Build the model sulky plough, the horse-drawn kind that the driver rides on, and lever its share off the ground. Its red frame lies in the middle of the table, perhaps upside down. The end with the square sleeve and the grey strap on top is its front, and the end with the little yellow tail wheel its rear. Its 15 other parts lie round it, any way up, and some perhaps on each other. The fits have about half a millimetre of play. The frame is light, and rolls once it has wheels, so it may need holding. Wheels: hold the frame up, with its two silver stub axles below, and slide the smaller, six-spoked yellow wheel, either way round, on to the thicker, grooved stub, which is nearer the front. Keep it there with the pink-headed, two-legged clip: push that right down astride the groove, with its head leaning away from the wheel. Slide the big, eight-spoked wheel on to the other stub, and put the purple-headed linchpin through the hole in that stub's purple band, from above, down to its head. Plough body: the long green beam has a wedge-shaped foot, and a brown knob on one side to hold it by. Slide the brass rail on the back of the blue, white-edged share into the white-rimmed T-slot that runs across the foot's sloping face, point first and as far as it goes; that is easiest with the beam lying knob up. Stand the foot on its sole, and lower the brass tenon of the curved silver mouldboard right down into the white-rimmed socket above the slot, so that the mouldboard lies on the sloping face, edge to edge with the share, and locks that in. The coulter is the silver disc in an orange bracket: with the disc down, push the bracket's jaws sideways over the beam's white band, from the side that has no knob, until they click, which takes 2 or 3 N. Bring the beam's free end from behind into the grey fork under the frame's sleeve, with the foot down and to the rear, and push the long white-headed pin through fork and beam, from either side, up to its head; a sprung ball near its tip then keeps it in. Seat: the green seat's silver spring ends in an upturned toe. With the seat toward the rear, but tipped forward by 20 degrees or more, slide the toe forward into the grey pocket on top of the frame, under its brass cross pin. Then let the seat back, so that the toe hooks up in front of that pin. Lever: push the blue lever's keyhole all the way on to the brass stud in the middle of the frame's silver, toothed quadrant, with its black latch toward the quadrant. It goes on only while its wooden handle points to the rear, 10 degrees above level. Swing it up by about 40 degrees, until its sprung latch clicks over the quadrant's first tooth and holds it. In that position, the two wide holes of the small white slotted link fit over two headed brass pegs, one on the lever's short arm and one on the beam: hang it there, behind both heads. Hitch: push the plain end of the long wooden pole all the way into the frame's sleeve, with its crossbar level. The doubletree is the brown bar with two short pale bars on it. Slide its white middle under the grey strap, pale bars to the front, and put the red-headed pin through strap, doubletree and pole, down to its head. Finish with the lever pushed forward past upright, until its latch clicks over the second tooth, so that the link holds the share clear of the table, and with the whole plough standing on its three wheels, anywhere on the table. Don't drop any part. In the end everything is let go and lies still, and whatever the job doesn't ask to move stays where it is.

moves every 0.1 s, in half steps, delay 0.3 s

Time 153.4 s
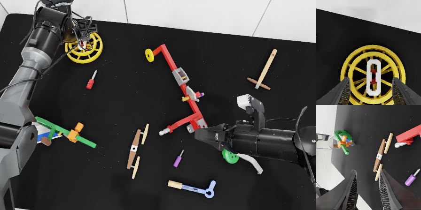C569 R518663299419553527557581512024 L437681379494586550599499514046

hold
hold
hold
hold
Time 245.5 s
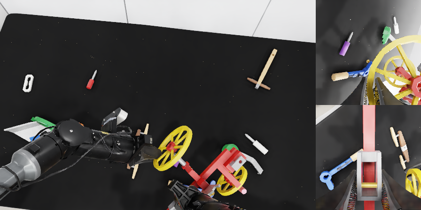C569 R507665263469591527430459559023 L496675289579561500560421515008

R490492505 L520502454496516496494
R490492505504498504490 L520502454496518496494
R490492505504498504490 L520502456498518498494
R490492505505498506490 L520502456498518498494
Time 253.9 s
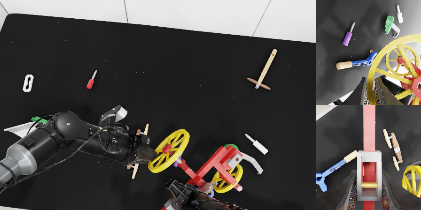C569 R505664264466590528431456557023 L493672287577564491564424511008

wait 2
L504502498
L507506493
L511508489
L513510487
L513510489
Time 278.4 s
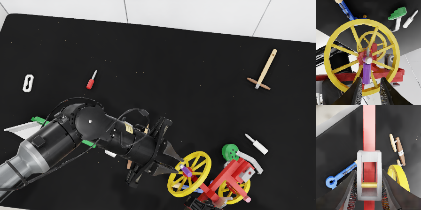C569 R512665257457586528433449554023 L505656280572567480549472583020

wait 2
L501502506516506499509
L501502512532512495509
L504502518543516492500
L504504522549516491500
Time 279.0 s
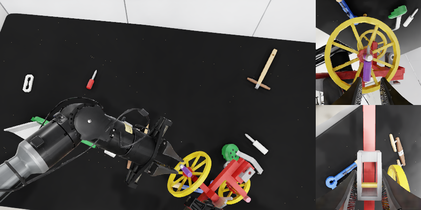C569 R512665257457586528433449554023 L505655279572566480549471582022

L502508524550516493500
L502508522550516493500
L502506522550516495500
L502506522550516495500
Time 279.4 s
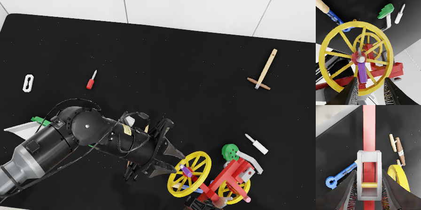C569 R512665257457586528433449554023 L505654281573567487555453569028

L500504522550516495500
L500504524550516497500
L498502524550516499500
L498500522552516499500
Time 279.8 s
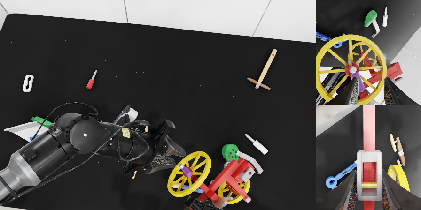C569 R512665257457586528433449554023 L506654284575566498559435548028

L498500522552516499500
L498498522552516499500
L498496522550516501500
L498496522551514503500
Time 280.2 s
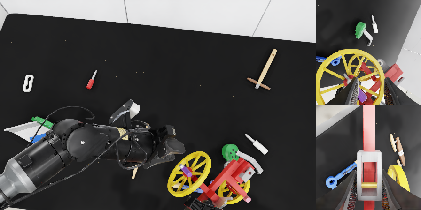C569 R512665257457586528433449554023 L505653287576565507562425523028

L496494520553514503500
L496494520553514503500
L496492520553514505500
L496490520553514505500
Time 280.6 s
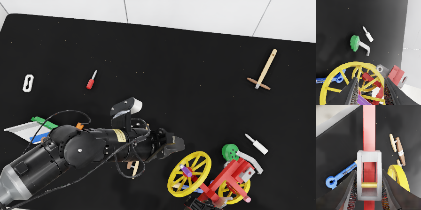C569 R512665257457586528433449554023 L505652290577561517563422497028

L494490521553514505500
L494488521553512507500
L494488519553512507500
L494486517551512507500
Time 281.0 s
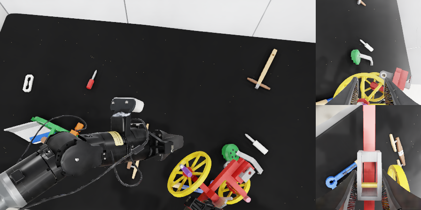C569 R512665257457586528433449554023 L505650292578557526563428470028

L495490513553512507500
L499492506551512507500
L502502498551512507500
L503508490551510505500
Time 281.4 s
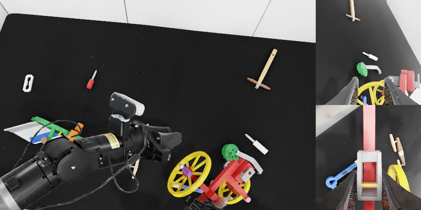C569 R512665257457586528433449554023 L504647294579552534561442447028

L499516488551508509500
L493520491551506511500
L484524496550502515500
L478528496548500518500
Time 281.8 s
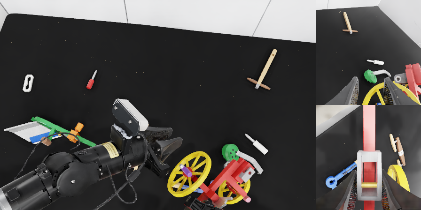C569 R512665257457586528433449554023 L504647293580545540557462427028

R508496523498514502490 L472530499548498524500
R516492545496528504490 L466532501547496526500
R526486564495540507490 L458536504545494530500
R529482574493544509490 L452540506541492532500
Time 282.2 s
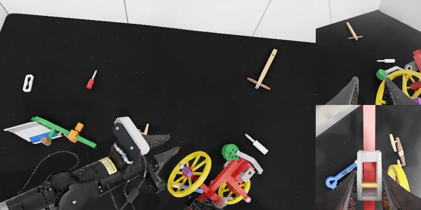C569 R512665258457586528434449554023 L503651290579540547556487418028

R535480575493546511490 L448542505540492536500
R539482575493548511490 L444544505538492537500
R545482572495548511490 L452536506529494531500
R547482572495548511490 L463528508520494524500
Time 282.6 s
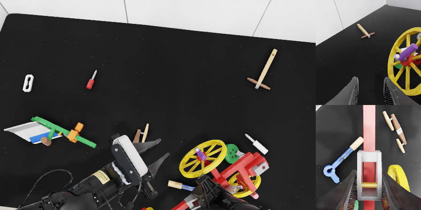C569 R517664267461585535449449569023 L497657289573539557555516418028

R531474573495546514490 L474516506511494513500
R513464573494544519490 L482510506505494508500
R489458573492542525490 L488508505502496504500
R473458573491540529490 L490508505
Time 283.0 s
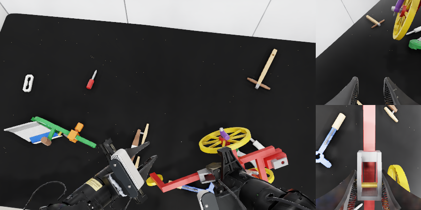C569 R524661279468585542472449581023 L491661289566540563552536423028

R462464570487540531490 L490508505
R458468568485538532490 L490506505
R458470566485538534490 L492506505
R460472566485538534490 L494502503
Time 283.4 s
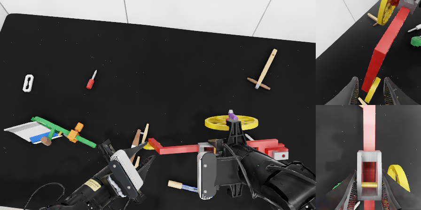C569 R523656291468583546499451587023 L491662289565541564552538423028

R460474568485538534490 L496502502
R460476568485538534490
R460478568483538532490
R462480568483538534490
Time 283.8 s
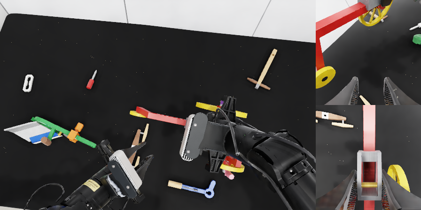C569 R516652302464581546525461589023 L490662290564541565553539424028

R464482570483538534490
R464484570483536534490
R464486568483536534490
R466488567483536534490
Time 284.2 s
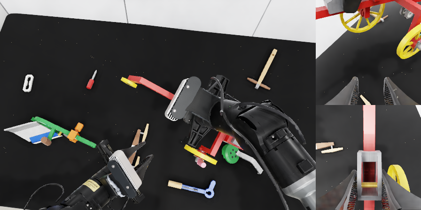C569 R509650313460579546549476584023 L489662290564541565553539424028

R468490565481536536490
R468492565481536536490
R457502538481528530490
R447512513480520526490
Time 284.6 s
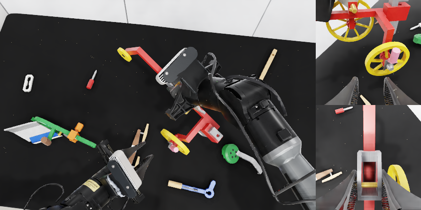C569 R503650325457577547568493573023 L489662290564541565553539424028

R450514485483508516490
R453510470489500509490
R461502468493496507490
R471502471494496505490
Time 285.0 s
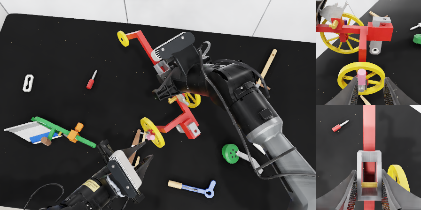C569 R498654331454577545578511561023 L489662290564541565553539424028

R477504474494496505490
R482502478494496505490
R484500479496498504490
R484498479496498502490
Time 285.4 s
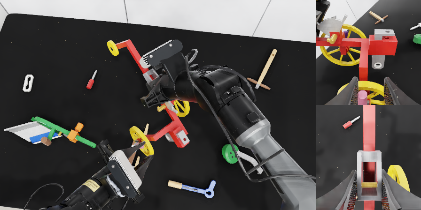C569 R492656327452578541577515562023 L489662290564541565553539424028

R484498479
R484496481498498504490
R489496485
R493492491
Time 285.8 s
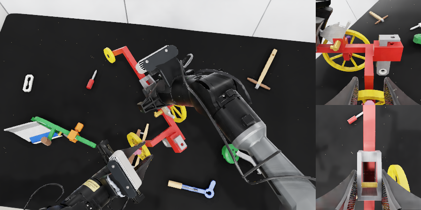C569 R490658324452579538576517563023 L489662290564541565553539424028

R493486495
R494482497
R494482497
R494482499
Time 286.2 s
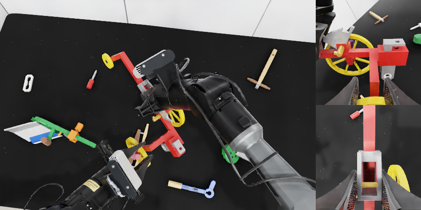C569 R489660322452580536576517563023 L489662290564541565553539424028

R496486498
R498492500
R498496500
hold
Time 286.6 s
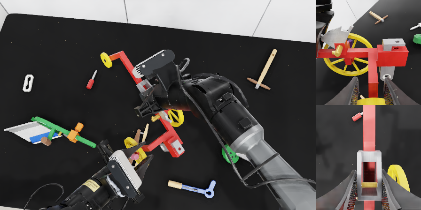C569 R489658322451579536575518563023 L489662290564541565553539424028

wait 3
L511508511
L518512518
L522516522502500498500
L522508516
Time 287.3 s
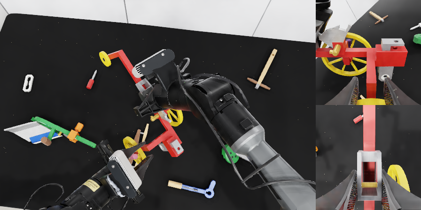C569 R488658322450578537575518563023 L489662290564541565553539424028

L522502516
L518498516
L518498518
L515496513
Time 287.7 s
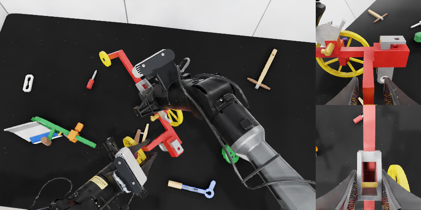C569 R488658322450578537575518563023 L492666292564541565552539424028

L515498513
L515498515
L516498517
L511494513
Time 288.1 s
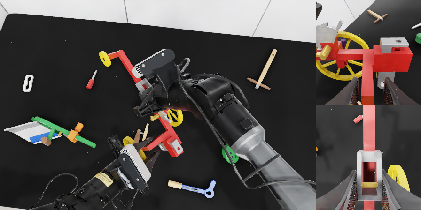C569 R488658322450578537575518563023 L494667294564541565552539424028

L509492509
L507492507
L507492505
L507492505
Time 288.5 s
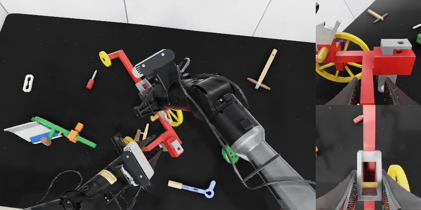C569 R488658322450578537575518563023 L495668295564541565552539424028

L507492505
L505494506
L502496504
hold
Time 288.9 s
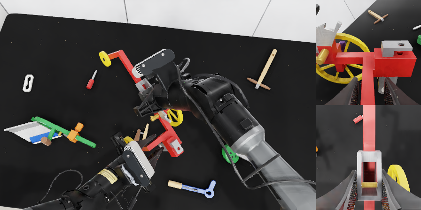C569 R488658322450578537575518563023 L495668296564541565552539424028

hold
hold
hold
L500502500500500500472
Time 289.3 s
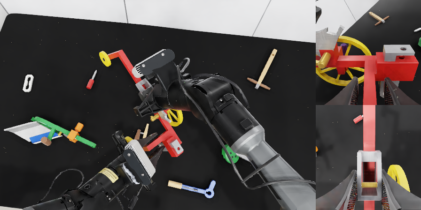C569 R488658322450578537575518563023 L496667296564540565553539424028

L500502500500500500472
L500500500500500500486
L500500498500500500489
L500500498500500500489
L500502498500500500489
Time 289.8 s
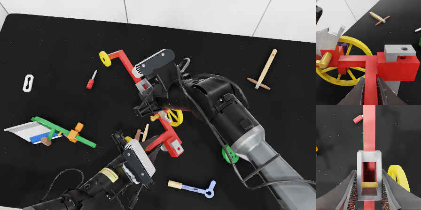C569 R488658322450578537575518563023 L496667296564540566553539425012

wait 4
R500500500498500498514
R500500500498500498512
R500500500498500500510
R504510496 L500492502
R504514496 L502484504
R504514496 L502484504
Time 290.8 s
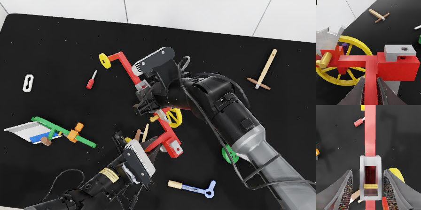C569 R488656323449577538575519563034 L495669296563542565553538424012

R504512496 L502484502
R504512498 L502486502
R508504495 L502488502
R513494493 L502490502
R521478486 L502492502
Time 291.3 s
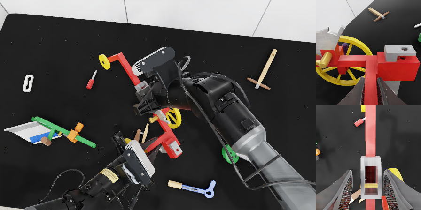C569 R488656322449578538575519563034 L495669296563542565553538424012

R528462481 L502496502
R532452479
R534450479
R525466486
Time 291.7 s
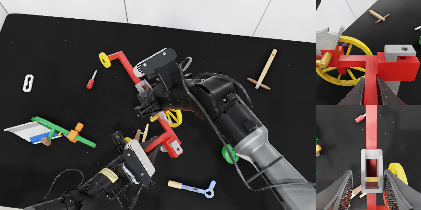C569 R489656321450579536575520563034 L495668296564541566553539425012

R514480495
R506490499
R504490502
R502490504
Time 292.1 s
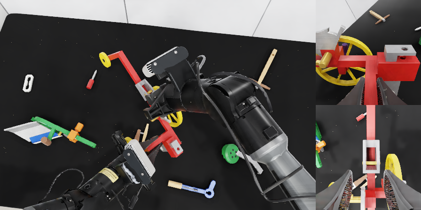C569 R493649317450579536575520563034 L496668296564541566553539425012

R502492504
R502492502
R502492502
R500492502
R500496502
hold
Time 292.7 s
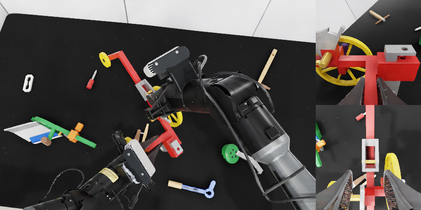C569 R494648317450579536575519563034 L496668296564541566553539425012

hold
hold
R529498505502506498500 L502500504500498500490
R559494511502514498500 L507500507498496498490
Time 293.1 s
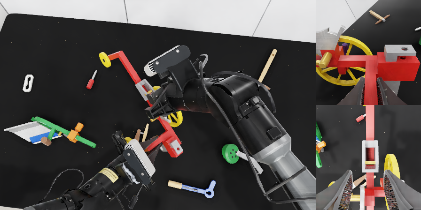C569 R494647317450578536575519563034 L496668296564540566553539425012

R582494512502518496500 L509500511498496496490
R589500510502520496500 L521500526495490490490
R591504506501520494500 L534500543493484485490
R591506504503520494500 L543498552494480478490
R591504504503522494500 L543498556494478476490
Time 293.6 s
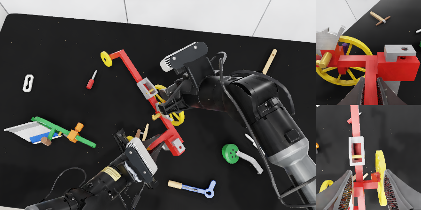C569 R503645319452578541579519558034 L497667297564540566555537425012

R591504502504522496500 L543500556496480476490
R590504500504522496500 L543502556496480476490
R590506494504522496500 L543506556496480476490
R585508490503522494500 L539508553496482476490
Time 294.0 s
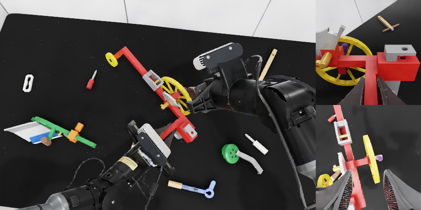C569 R518644319459578546586517548034 L505668305560537571566527430012

R577508489503520494500 L533508547496484478490
R562508492504516496500 L525506536498488482490
R550510493502514496500 L521506532499490484490
R542510494502512496500 L519504528501490486490
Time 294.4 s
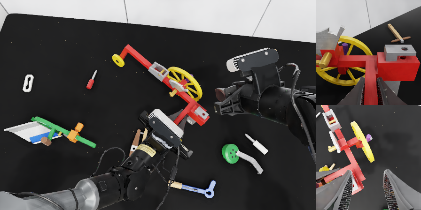C569 R531644317465578552591515539034 L511670314557533575575516436012

R535510493502510496500 L515504527501490488490
R532510495502508498500 L512502521501492490490
R526510498502508498500 L510500517501494492490
R522510498500506498500 L508500517501494492490
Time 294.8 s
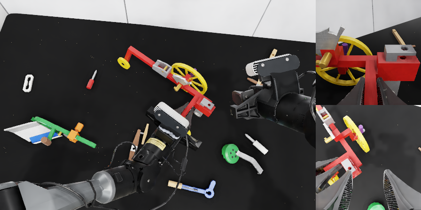C569 R539644316470578555594513532034 L516672319555530578580507441012

R520508498500506498500 L506500518501494492490
R522508496500506498500 L505500516501494492490
R520510496500506496500 L505498514501496494490
R514510497 L503496510504496496490
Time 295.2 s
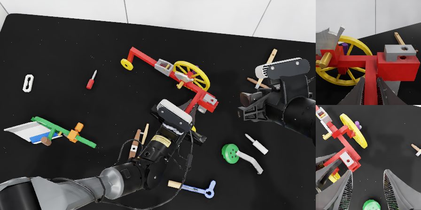C569 R544644315473578557595513528034 L518674322553528580583502444012

R508510499 L501494506
R506510501 L498494504
R506510501 L498492502
R504510502 L500492500
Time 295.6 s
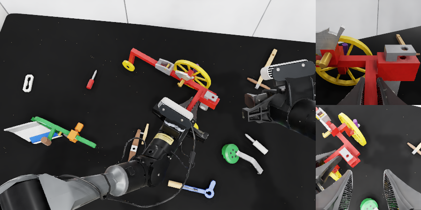C569 R546644314474577558596512526034 L519675324552527581584499446012

R504508502 L500494500
R502504502 L500496500
hold
hold
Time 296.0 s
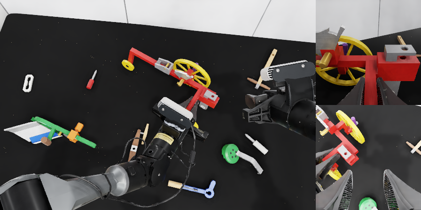C569 R546644314475578558596511526034 L519675325552526582585500447012

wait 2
L502506498
L502512498
L502516498500502500490
L502518498
L500520498
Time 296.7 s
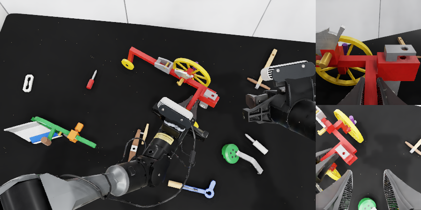C569 R547645314476578558596511525034 L519674325552525582585500447012

L498522498
L496520498
L494516499
L494512499
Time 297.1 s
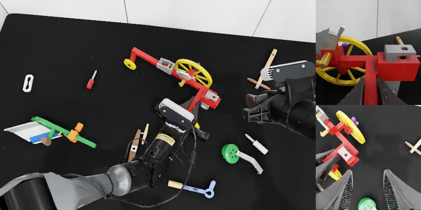C569 R547645314476578558596511525034 L520676325553524581584500446012

L494512499
L494512499
L494512499
L494510501
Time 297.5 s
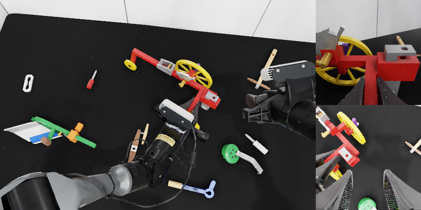C569 R547645314476578558596511525034 L520677325553524581584500446012

L496506500
hold
hold
hold
R518518520498512498500
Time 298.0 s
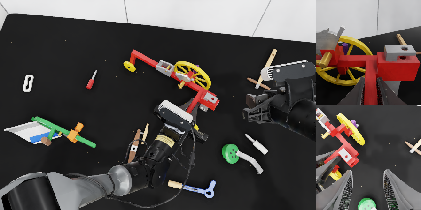C569 R547645314476578558596511525034 L519678324552525581584500446012

R534534539493524495500
R536536543493526495500
R543540548493530495500
R545534556497532492500
R543528552499530494500
